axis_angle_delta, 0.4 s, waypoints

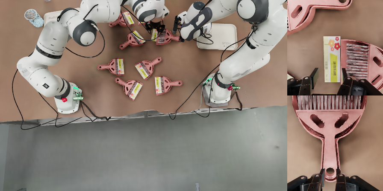R 356 -307 15, 2 10 -100, 97 -25 0, 24. L 408 -114 45, 0 -1 -100, -26 -96 1, 51. Camera -315 8 1161, 22 -1 -98, -7 -100 -1

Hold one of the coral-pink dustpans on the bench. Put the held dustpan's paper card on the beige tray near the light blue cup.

right position: -0.7 -1.2 0.4; rotation: 0.17 -0.33 -0.93 1.1; gripper: 0.0
left position: 0.4 -0.2 -0.4; rotation: 0.34 -0.47 0.82 0.7; gripper: 5.1
